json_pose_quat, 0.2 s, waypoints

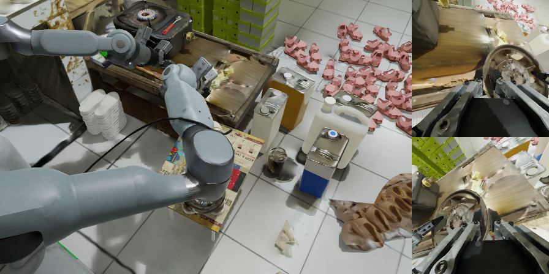R 732 -79 123, 69 14 -71, -16 -92 -35, 15. L 751 64 129, 67 -23 -70, -10 -97 22, 14. Camera 5 -572 927, 52 35 -78, 56 -83 0
{"right": {"position": [0.732, -0.079, 0.123], "rotation": [0.135, -0.913, 0.142, -0.357], "gripper": 0.015}, "left": {"position": [0.751, 0.064, 0.129], "rotation": [0.121, 0.923, -0.008, 0.365], "gripper": 0.014}}

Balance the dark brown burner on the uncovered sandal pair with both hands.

{"right": {"position": [0.711, -0.099, 0.132], "rotation": [0.140, -0.908, 0.150, -0.366], "gripper": 0.000}, "left": {"position": [0.735, 0.041, 0.141], "rotation": [0.123, 0.920, -0.017, 0.373], "gripper": 0.000}}
